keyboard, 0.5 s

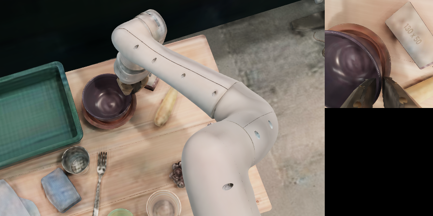R -100 1153 500, -16 98 -9, 87 18 46, 8. Camera 1248, 0 93 35, 100 0 0

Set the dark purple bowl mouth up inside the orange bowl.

> f15 x8
